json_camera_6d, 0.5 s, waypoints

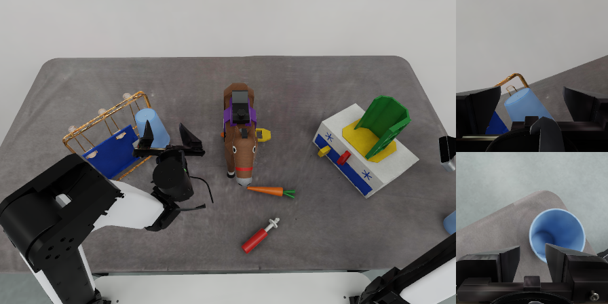R 592 86 603, 36 74 57, -50 67 -55, 32. L -157 -64 661, -29 -83 47, 83 1 55, 82. Camera 695, 0 -52 -85
{"right": {"position": [0.592, 0.086, 0.603], "rotation": [0.787, 0.084, -0.612, -0.501, 0.665, -0.553], "gripper": 0.032}, "left": {"position": [-0.157, -0.064, 0.661], "rotation": [0.468, -0.551, -0.691, 0.833, 0.015, 0.553], "gripper": 0.082}}

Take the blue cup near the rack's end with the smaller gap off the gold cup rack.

{"right": {"position": [0.592, 0.086, 0.603], "rotation": [0.787, 0.088, -0.611, -0.502, 0.667, -0.551], "gripper": 0.032}, "left": {"position": [-0.179, -0.037, 0.713], "rotation": [0.017, -0.535, -0.845, 0.830, -0.463, 0.310], "gripper": 0.082}}
